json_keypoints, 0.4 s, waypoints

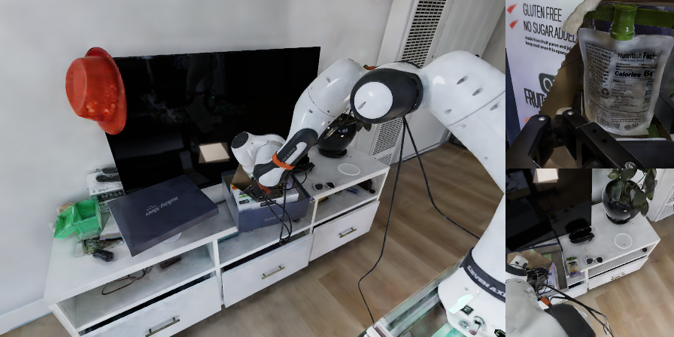R 658 141 579, 8 -46 -88, 12 88 -45, 70. Camera -40 615 1229, 74 -40 -53, -47 -88 1
{"arm": {"points": [647.7, 197.1, 684.5, 652.3, 101.6, 599.2, 663.4, 181.0, 558.4]}}

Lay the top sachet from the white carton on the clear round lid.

{"arm": {"points": [654.6, 185.6, 660.0, 660.6, 92.8, 571.7, 672.2, 174.2, 533.5]}}
